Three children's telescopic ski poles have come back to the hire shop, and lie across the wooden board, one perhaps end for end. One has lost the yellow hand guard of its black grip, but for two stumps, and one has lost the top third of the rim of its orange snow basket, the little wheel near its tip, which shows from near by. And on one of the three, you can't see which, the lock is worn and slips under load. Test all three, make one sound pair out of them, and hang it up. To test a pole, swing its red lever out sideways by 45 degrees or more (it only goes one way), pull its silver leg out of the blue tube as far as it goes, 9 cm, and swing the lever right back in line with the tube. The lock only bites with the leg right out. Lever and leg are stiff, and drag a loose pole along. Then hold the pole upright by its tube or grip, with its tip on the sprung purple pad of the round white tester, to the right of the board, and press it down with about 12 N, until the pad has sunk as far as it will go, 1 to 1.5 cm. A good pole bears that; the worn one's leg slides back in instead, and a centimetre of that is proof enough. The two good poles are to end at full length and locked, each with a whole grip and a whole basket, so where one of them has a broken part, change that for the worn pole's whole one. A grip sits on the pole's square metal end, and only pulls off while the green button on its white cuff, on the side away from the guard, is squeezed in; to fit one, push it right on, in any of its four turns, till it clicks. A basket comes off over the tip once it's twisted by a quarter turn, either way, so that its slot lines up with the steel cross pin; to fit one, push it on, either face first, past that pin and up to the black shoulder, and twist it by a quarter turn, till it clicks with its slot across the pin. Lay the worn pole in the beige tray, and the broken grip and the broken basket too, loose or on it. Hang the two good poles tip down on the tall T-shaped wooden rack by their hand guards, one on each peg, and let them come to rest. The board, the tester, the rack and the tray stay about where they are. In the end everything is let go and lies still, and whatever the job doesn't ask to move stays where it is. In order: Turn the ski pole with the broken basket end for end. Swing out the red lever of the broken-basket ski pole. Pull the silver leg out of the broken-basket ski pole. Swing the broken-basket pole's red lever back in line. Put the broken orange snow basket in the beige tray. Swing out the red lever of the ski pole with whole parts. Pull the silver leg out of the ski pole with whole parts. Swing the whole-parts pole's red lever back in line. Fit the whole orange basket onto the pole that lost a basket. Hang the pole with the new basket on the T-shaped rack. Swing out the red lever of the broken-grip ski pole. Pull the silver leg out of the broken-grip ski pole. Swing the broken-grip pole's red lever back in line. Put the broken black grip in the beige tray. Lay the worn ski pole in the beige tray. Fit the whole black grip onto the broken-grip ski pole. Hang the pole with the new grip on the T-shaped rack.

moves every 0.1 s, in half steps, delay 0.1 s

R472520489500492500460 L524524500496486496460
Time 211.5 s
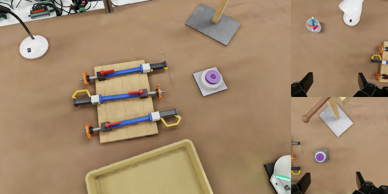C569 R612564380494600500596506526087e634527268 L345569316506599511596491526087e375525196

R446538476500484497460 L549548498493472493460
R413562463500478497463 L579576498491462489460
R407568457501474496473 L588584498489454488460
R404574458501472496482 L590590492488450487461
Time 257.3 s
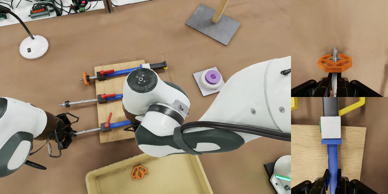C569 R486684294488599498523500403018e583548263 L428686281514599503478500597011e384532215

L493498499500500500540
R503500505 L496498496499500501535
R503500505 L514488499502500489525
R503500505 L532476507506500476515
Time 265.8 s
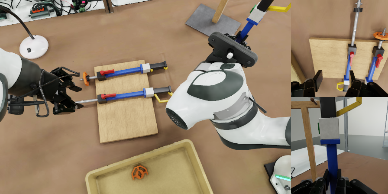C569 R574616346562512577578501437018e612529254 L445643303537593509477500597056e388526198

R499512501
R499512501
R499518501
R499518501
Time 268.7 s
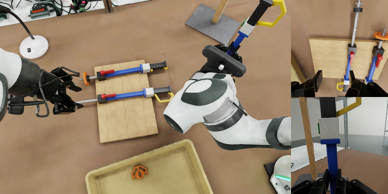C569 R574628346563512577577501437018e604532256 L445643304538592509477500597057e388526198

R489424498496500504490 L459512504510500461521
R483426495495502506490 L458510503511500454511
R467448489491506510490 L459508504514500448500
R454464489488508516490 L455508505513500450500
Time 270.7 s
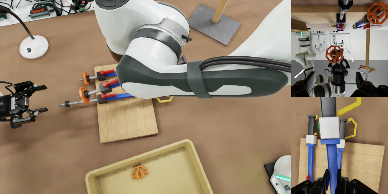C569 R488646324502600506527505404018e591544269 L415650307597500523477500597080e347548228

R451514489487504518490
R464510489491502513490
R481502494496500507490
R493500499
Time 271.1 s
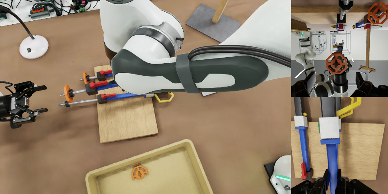C569 R479649322490599498523500403018e589547272 L416650307597500523477500597080e347548228

hold
hold
hold
hold
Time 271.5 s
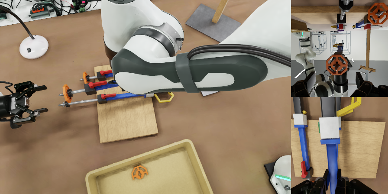C569 R478650321488599497523500403018e589547273 L416650307597500523477500597080e347548228

hold
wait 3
L529498504500498500500
L556496509501496501500
L573498514
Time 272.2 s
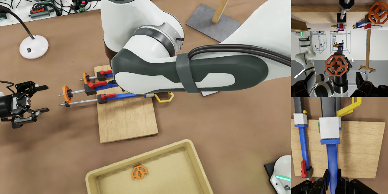C569 R478649321488599497523500403018e589547272 L419650307597500523477500597080e348548229

L566498516
L543498514
L532500512
L516502509501498499460
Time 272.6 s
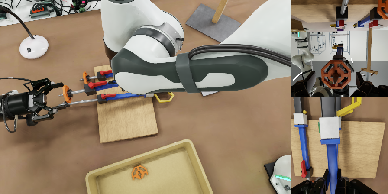C569 R478649321488599497523500403018e589547272 L431649310597501524476500597080e352547230

L506502505501498499460
L500502503501498499460
L499500501501500499460
L499500501501500499460
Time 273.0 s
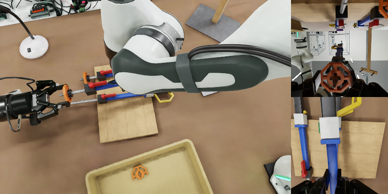C569 R478649321488599497523500403018e589547272 L433649310597501525475499597059e353548231

L499500501501500499460
L499500501545500510460
L499500501586500520490
L499500501596498524490
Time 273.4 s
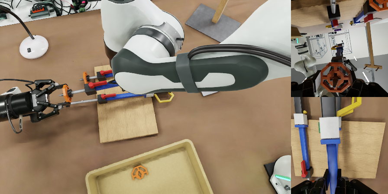C569 R478649321488599497523500403018e589547272 L433649310597500524476475594059e353548231

L500502500598498525490
L500502500598500525490
L500502500598500525490
L499502499599500524490e509498502
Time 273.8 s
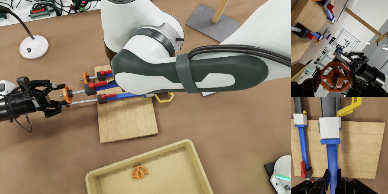C569 R478650321489599497523500403018e589547272 L433649311597500525485420558059e352548231

L500502497599500524490e509498502
L501502499556498515490
L501502499513498503490
L488502495
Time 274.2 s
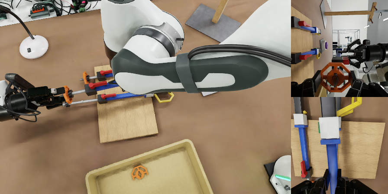C569 R478650321489599497523500403018e589547272 L433649311597500525500400500059e353548231

L475502492
L457500486
L447500482
L455498484
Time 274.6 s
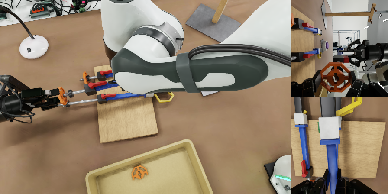C569 R478649322488599497523500403018e589547272 L427650309597500526500400500059e351547230

L465498488
L487498494
L497496497
hold
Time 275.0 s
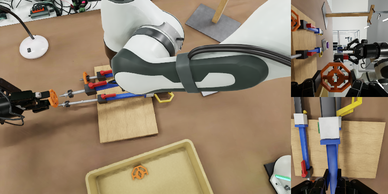C569 R478649321488599497523500403018e589547272 L421650308597500525500400500059e349547228

hold
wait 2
R506516478 L476500497499504501490
R512534457 L451502494500508500490
R514538445 L427500492500510500490
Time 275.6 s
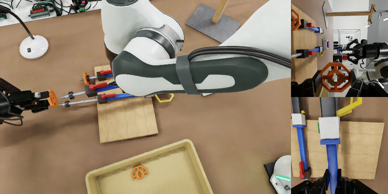C569 R479652319489599497524500403018e589546272 L418649307597501524501400500059e349547228

R514528451 L421502489500510497490
R518510447 L436504491500510500490
R520502438 L447502493500510500490
R518502441 L466502496500508500490
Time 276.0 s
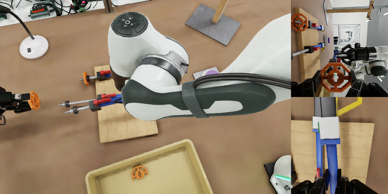C569 R482657307489599497524500403018e591543268 L404650305598500517500400500059e344549227

R515504459 L474502496
R510526477 L486504498
R506542481 L496502499
R504574480
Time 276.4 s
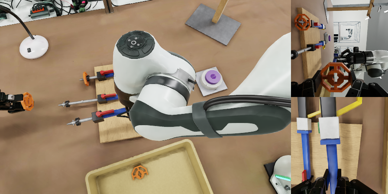C569 R484660298489599497524500403018e592541265 L399650304599500515500400500059e342551227

R503596481
R502594489
R499574499
R500544506
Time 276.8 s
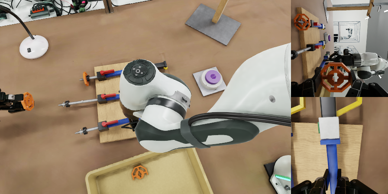C569 R485678295488599497523499403018e586546266 L399650305599500515500400500059e342551228

R499532504
R499516501
R497504503
hold
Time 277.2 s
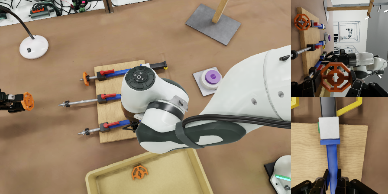C569 R485684295488599497523500403018e584549268 L399650305599500515500400500059e342551228

hold
hold
hold
R500500500501500501529
R500500500499500501529
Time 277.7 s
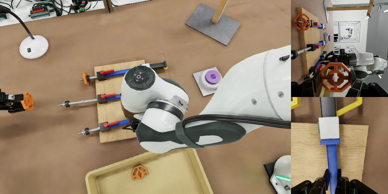C569 R485684295488599497523500403018e584549268 L399650305599500515500400500059e342551228

R500498500499500501529
R503498500500500500521
R507466498500500500512
R511436499
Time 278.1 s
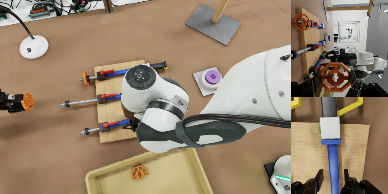C569 R485683296487599497523500403046e585548267 L399650305599500515500400500059e342551228

R512418511
R509426516
R502454534499504499500
R497468546
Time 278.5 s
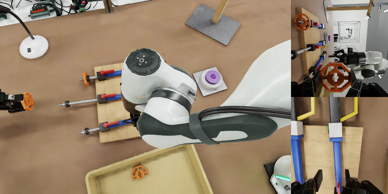C569 R487668298488599498523501403047e591542265 L399650305599500515500400500059e342551228

R489482570500506500500
R482490583500508500500
R481496582499508499500
R483494573499506499500
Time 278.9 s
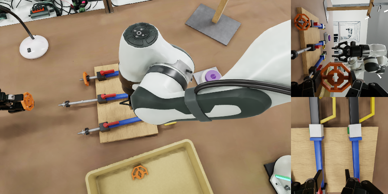C569 R485664313488599499517501402047e590544269 L399650305599500515500400500059e342551228

R486494552
R490498539499502501500
R494502516
R498500506
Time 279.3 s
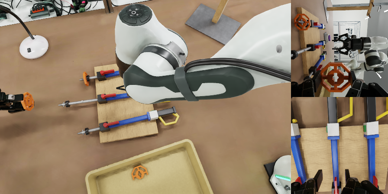C569 R483663323488599499515500401047e588548273 L399650305599500515500400500059e342551228

hold
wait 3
R497524497
R496550499500498500500
R491572498
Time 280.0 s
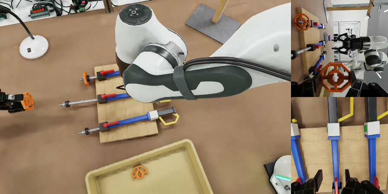C569 R483665323488599498515500401047e587549274 L399650305599500515500400500059e342551228

R490572499500496500500
R490558499
R490550502
R490540502
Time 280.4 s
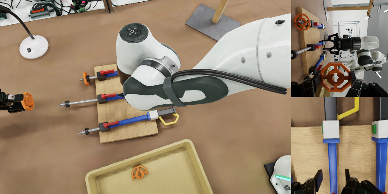C569 R482679322489599497517499401047e582555276 L399650305599500515500400500059e342551228

R492532501
R494514500501500501460
R497506500501500501460
R499502501501500501460
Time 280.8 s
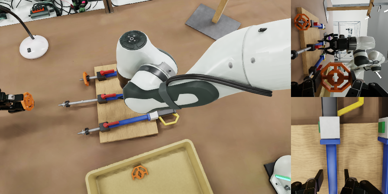C569 R480684322488599498517500401040e580559277 L399650305599500515500400500059e342551228

R500502500500500500464
R499502501500500500474
R500502500500500500481
R500502500500500500481
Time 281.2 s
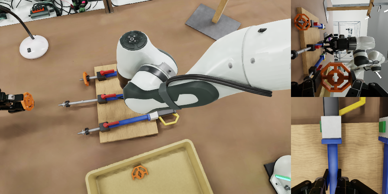C569 R480684322488599498517500401018e580558277 L399650305599500515500400500059e342551228

R500502500500500500481
R500464500
R500426500
R500380500
R503366500500504500490
R501388501
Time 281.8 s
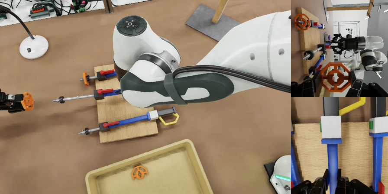C569 R480668322488599498517500401018e584552274 L399650305599500515500400500059e342551228

R500412503
R500440503500502500490
R500454503
R500476500
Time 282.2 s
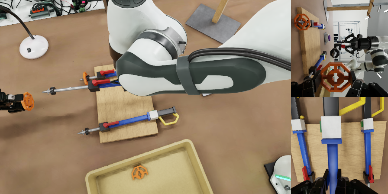C569 R480652323488599498516500401018e589546271 L399650305599500515500400500059e342551228

R499490501
hold
R500496503
R499496501
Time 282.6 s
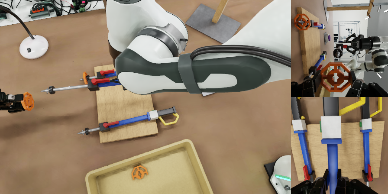C569 R480650323488599498515500401018e589545271 L399650305599500515500400500059e342551228

R499496501
R499496501
R500496503
hold
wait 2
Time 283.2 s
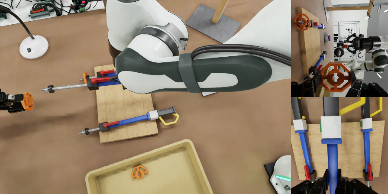C569 R480649323488599498515500401018e589545271 L399650305599500515500400500059e342551228

hold
L504498520500502500490
L508496542
L513496552500504500490
L515498543500504500490
L521500524
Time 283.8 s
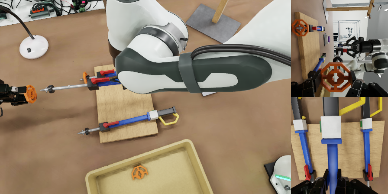C569 R480649323488599498515500401018e589545271 L401649312599500513500400500059e342554231

L526500513
L533500505
L531500504
L531500504
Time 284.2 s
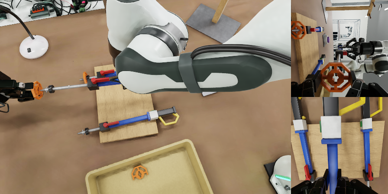C569 R480649323488599498515500401018e589545271 L406649315599500512500400500059e343555233

L531500504
L529500504
L527498503
L524498503
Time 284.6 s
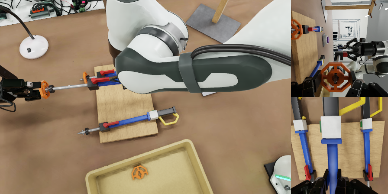C569 R480649323488599498515500401018e590545271 L412649315599500512500400500059e345555234

L526500501
L514500502
L504500501
hold
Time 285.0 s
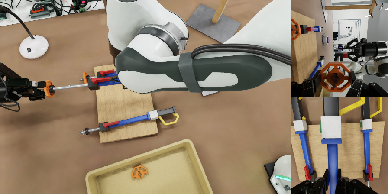C569 R480649323488599498515500401018e590545271 L416649316599500512500400500059e346554234

L503498500
L503498500
L503498500
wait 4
L503500500456500496490
L503500500410500490490
L503496500397502489490
L503496503399502488490
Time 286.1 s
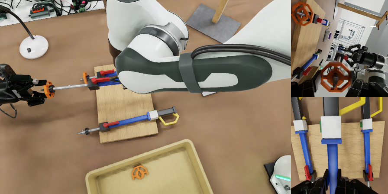C569 R480649323488599498515500401018e590545271 L416650315599500512496406533059e347554234

L503496503397500486490
L502498504397500486490
L503498503399500488490
L502498504397500489490
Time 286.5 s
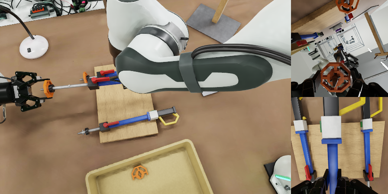C569 R480649323488599499515500401018e590545271 L416650315599500512489466593059e348554235

L502496504444500493490
R498502496 L500496503489500498490
R498502496 L500498503500500500523
L499500501499500499523
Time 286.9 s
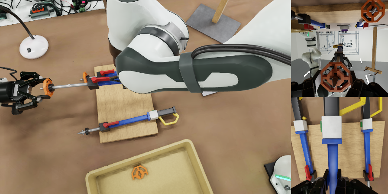C569 R480649323488599499515500401018e590545271 L416649316599500512488500599059e349553235

L499500501500500500523
L496500502500500500516
R504500504 L463502497500500500506
R503500503 L436502491
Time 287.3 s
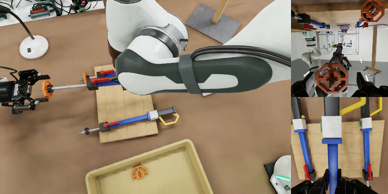C569 R480649322487599498515500401018e590545271 L416649316599500512488500599083e350553235

L418500486
L426500487
L450500493
L464500495
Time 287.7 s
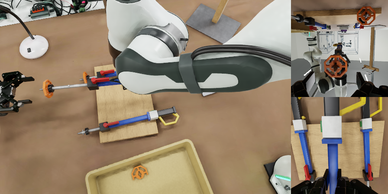C569 R480649323488599498515500401018e590545271 L401649314599500512488500599082e345554234

L483500495
L493502496
hold
hold
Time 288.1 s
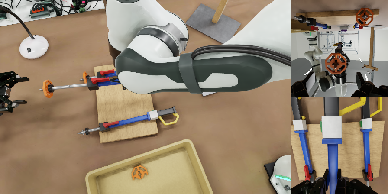C569 R480649323488599498515500401018e590545271 L398649314599500512488500599082e343555233

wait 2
R520486526505496488490
R541470550511490478490
R563448580519486466490
R569440585520482462490
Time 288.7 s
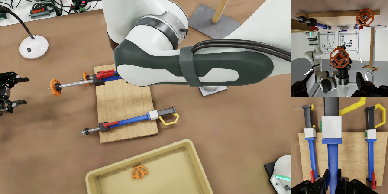C569 R486645330498600503521504402018e589546271 L397649314599500512488500599082e343555233

R570434587522482460490
R566428585519484463490
R566424583521484465490
R566424583519484463490
